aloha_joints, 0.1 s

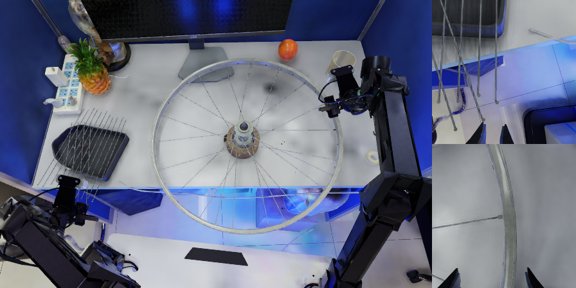R joints -4 120 114 -60 -12 -25, 504 -305 136, 39 16 -91, 38 -92 0, 45. L joints 63 51 35 -62 29 67, 142 402 76, 49 -7 -87, -11 -99 1, 11. Camera 12 -14 886, 40 7 -91, 11 -99 -2
[1.104, 0.893, 0.613, -1.084, 0.507, 1.178, 0.12, -0.078, 2.088, 1.987, -1.040, -0.213, -0.431, 0.51]

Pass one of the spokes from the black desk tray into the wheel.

[1.105, 0.893, 0.613, -1.084, 0.507, 1.180, 0.12, -0.080, 2.132, 2.060, -1.087, -0.209, -0.437, 0.51]
